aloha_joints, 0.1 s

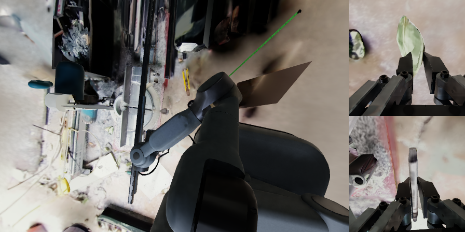R joints -66 56 -13 116 125 46 78, 219 -86 137, 1 17 -99, -100 -2 -1, 10. L joints 27 -6 84 -112 -73 19 -22, 81 388 84, 1 0 -100, -44 -90 -1, 14. Camera 45 -365 954, 15 12 -98, -97 -18 -17
[0.475, -0.108, 1.466, -1.952, -1.280, 0.333, -0.387, 0.14, -1.146, 0.985, -0.232, 2.026, 2.180, 0.800, 1.353, 0.09]

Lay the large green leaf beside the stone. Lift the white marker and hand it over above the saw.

[0.511, -0.192, 1.486, -1.869, -1.292, 0.277, -0.396, 0.00, -1.174, 1.059, -0.204, 2.012, 2.101, 0.802, 1.403, 0.00]
